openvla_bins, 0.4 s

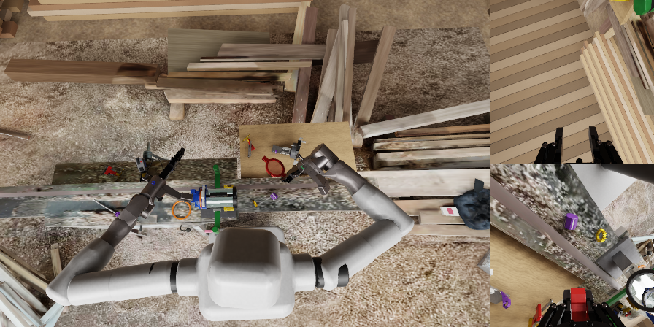R 173 62 1191, -44 32 84, -57 62 -54, 18. L -261 -44 1103, 47 -77 44, -31 32 90, 32. Camera 1349, -1 -32 -95

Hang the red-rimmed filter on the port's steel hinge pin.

43 103 113 137 118 104 0 128 128 128 128 128 128 121
